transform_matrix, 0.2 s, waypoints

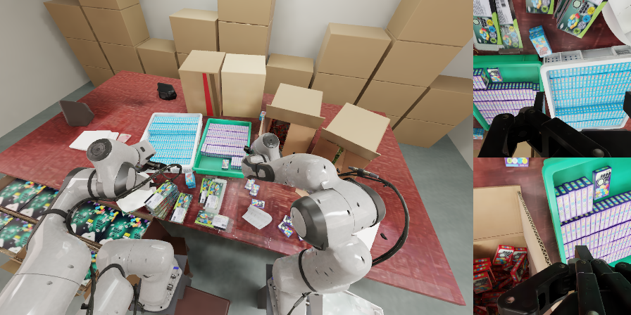R 594 -90 261, 49 18 -85, 19 93 31, 0. L 353 360 394, 47 2 -88, 2 100 3, 88. Camera -114 -45 1078, 64 4 -77, 9 -100 2
right matrix: -0.849 0.188 0.494 0.594 0.312 0.933 0.181 -0.090 -0.427 0.307 -0.850 0.261; gripper: 0.000
left matrix: -0.881 0.021 0.474 0.353 0.033 0.999 0.017 0.360 -0.473 0.031 -0.881 0.394; gripper: 0.088

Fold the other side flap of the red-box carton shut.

right matrix: -0.838 0.250 0.485 0.605 0.388 0.898 0.208 -0.056 -0.384 0.362 -0.849 0.253
